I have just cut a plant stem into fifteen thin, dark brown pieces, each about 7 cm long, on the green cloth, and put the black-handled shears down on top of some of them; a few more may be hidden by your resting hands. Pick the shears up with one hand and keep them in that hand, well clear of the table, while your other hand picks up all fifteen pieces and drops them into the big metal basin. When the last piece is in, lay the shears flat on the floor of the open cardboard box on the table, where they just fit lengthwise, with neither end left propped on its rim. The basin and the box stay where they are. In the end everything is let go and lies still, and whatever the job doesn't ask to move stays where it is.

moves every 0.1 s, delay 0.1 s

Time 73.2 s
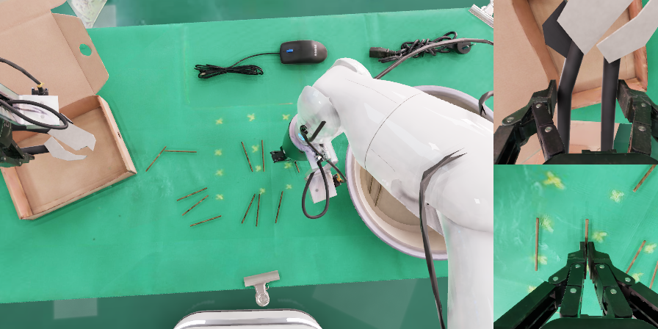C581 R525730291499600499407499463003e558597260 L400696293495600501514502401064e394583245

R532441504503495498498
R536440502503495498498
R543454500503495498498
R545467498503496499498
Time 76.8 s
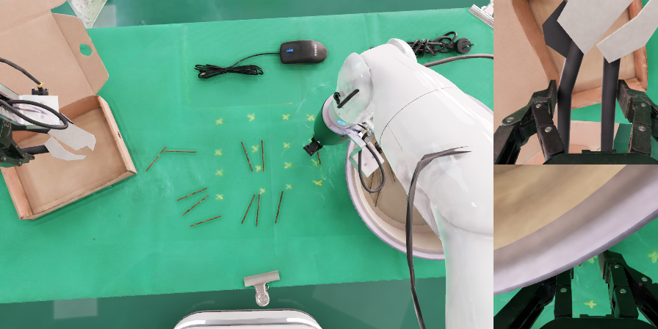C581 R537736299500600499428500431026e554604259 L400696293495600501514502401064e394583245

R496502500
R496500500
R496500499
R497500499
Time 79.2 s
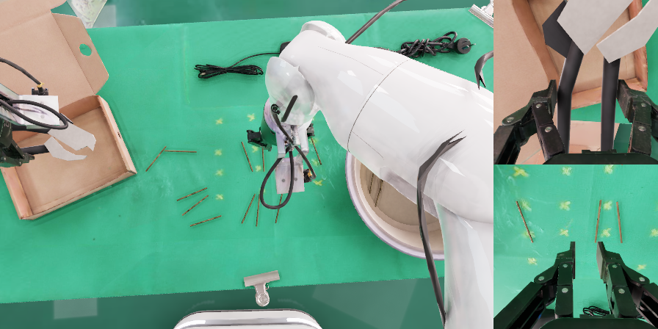C581 R510721295499600500400499492023e545593262 L400696293495600501514502401064e394583245

R490545495500507500500
R492533496500503499500
R496520499
R495514497500500500500
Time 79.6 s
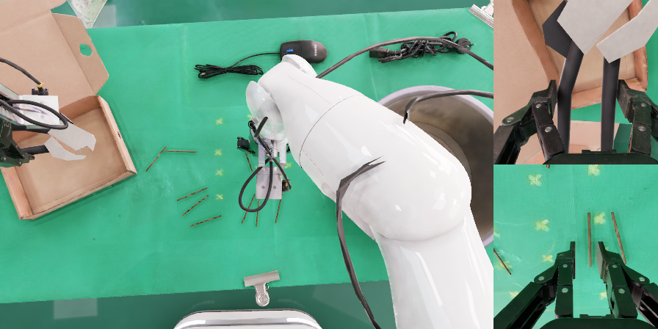C581 R507735293500600500400500500023e536603258 L400696293495600501514502401064e394583245

R498507500
R499502500
hold
hold
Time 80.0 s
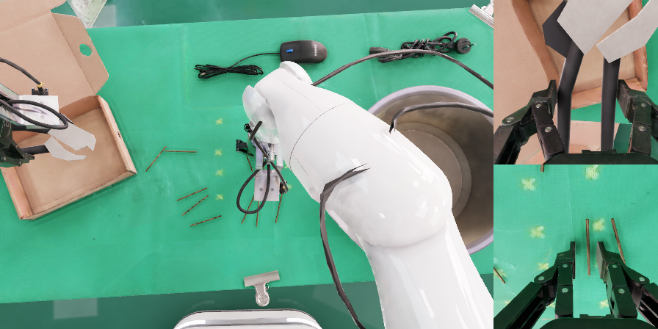C581 R508737293500600500400500500023e534605257 L400696293495600501514502401064e394583245

R499500500500500500478
R499500500500500500478
R498500500500500500488
hold
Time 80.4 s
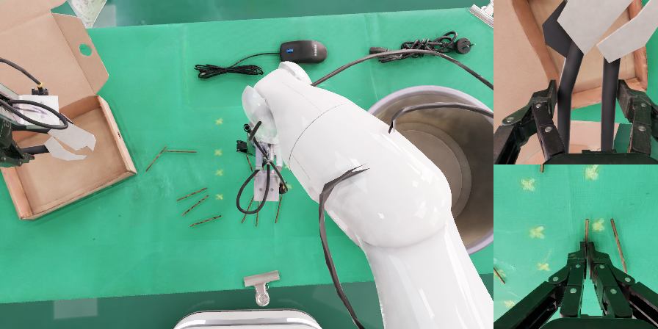C581 R507737293500600500400500501003e534605257 L400696293495600501514502401064e394583245

hold
hold
R505494500500499500498
R509487499500498500498
R526473501501497499498
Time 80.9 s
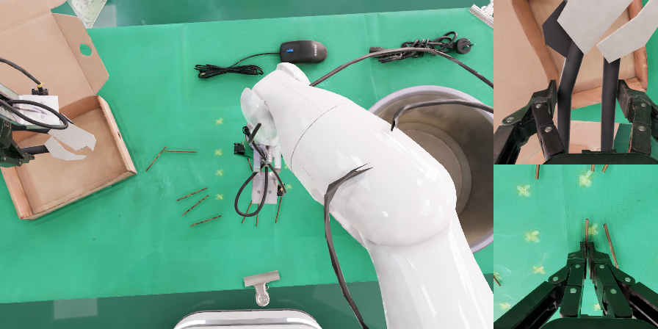C581 R506735291499600499400499499003e539602259 L400696293495600501514502401064e394583245

R538462502502495499498
R548455503503495498498
R552453503503495498498
R554456502502494499498
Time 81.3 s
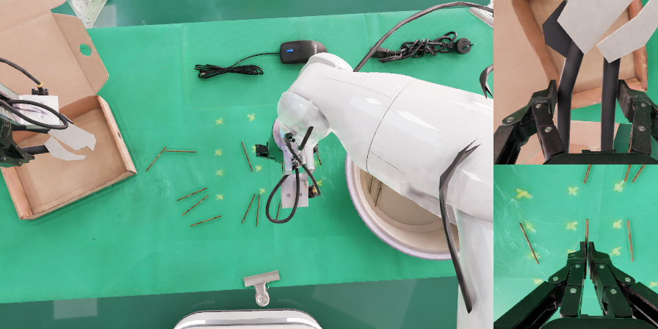C581 R521718289499600500401499489003e559589262 L400696293495600501514502401064e394583245

R556459501502495499498
R559468497502495499498
R561475496502494500498
R563491495502495499498
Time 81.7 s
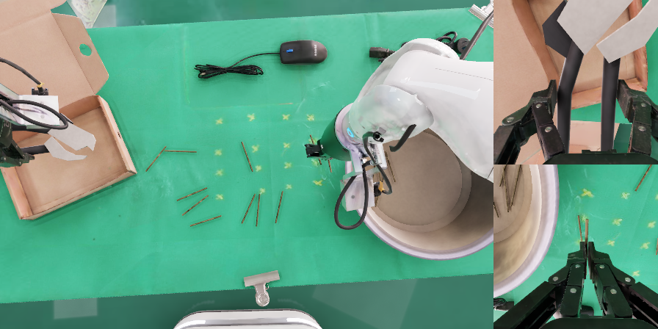C581 R543705288499600503403500477003e579579257 L400696293495600501514502401064e394583245

R563503494501496498498
R557517493500496498498
R552526494500497498498
R537522494
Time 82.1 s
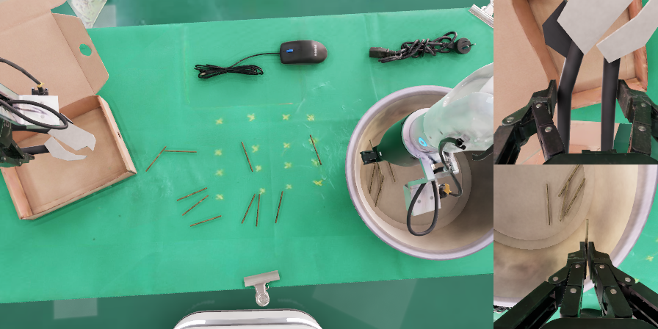C581 R565710287501600504405502469003e593579250 L400696293495600501514502401064e394583245

R524514496500500499498
R511506499
R506502500
R503501501
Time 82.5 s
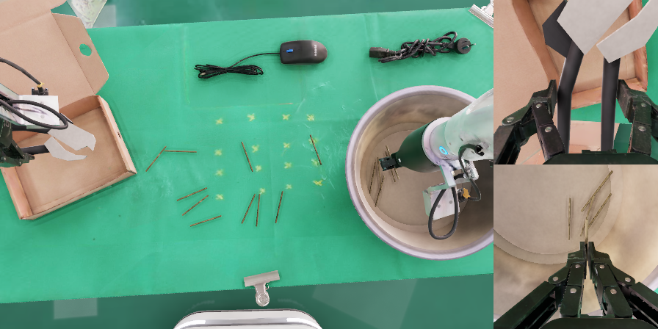C581 R570714286502600504405503469003e596582247 L400696293495600501514502401064e394583245

R503501500
R503500500
R503500500
R502500500
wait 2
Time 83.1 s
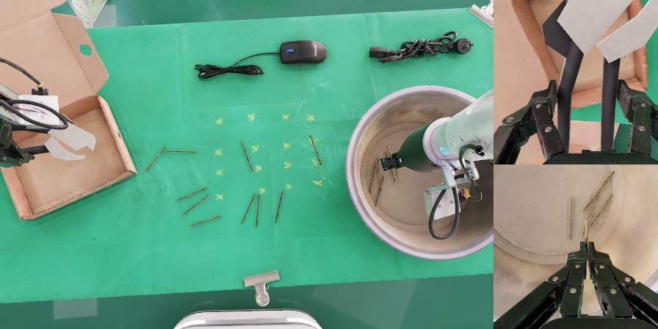C581 R571714286502600504405503469003e596582247 L400696293495600501514502401064e394583245

hold
R495494503500499500520
R489489506500498500520
R471479514500495500515
R458472520499493500500
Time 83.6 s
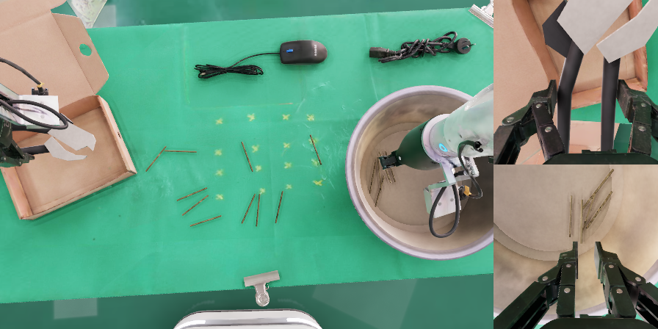C581 R567710287503600503406504466021e591580250 L400696293495600501514502401064e394583245

R445479526500491500500
R440489526500490500500
R445503520499491500500
R454513516499493500500
